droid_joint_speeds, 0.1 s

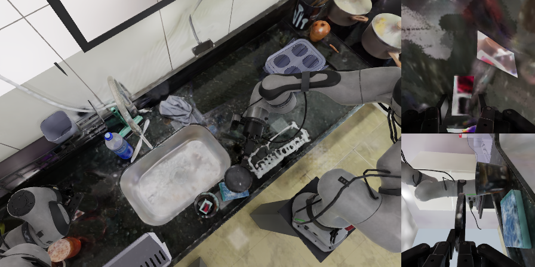R joints 99 -69 -122 -129 1 98 -39, 299 -196 125, -56 82 -3, 2 -3 -100, 10. L joints 17 36 -4 -116 19 162 145, 631 445 12, 17 10 -98, -51 86 0, 46. Camera 254 44 1027, 25 -19 -95, -61 -80 0

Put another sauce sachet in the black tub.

[0.00, 0.00, 0.00, 0.00, 0.00, 0.00, 0.00, 1.00, -0.01, 0.00, 0.01, 0.00, -0.01, 0.00, 0.01, 0.48]
